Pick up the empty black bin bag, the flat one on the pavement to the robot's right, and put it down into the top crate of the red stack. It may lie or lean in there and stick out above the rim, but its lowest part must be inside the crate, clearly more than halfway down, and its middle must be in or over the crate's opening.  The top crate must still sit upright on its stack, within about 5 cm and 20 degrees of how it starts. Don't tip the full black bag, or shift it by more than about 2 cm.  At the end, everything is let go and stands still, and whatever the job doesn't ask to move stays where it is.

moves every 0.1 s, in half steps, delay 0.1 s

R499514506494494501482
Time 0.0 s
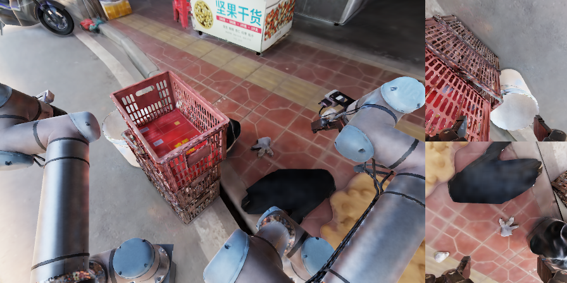C551 R601635370502588548400501502087 L381633374503587549400501505087

R498528511488490504482
R495552521479480505482
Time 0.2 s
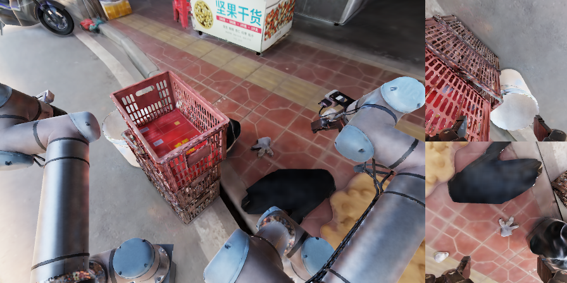C551 R601636370502588547400501502087 L381633374503587549400501505087

R493572530473472508490
R490596538463460512495
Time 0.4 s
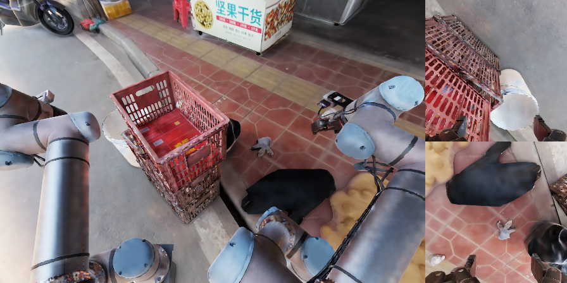C551 R601638371499590544400500498072 L381633374503587549400501505087

R487618547455452513500
R486634553448446516500
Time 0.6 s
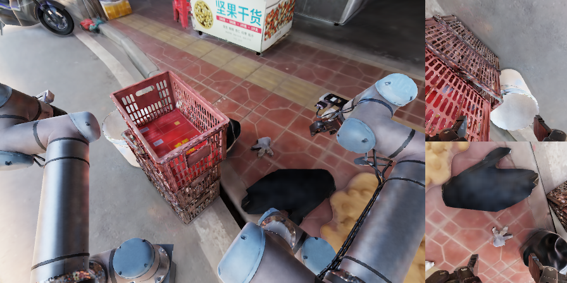C551 R600644374494593537400497491069 L381633374503587549400501505087

R485646557444442517500
R483652559442440517500
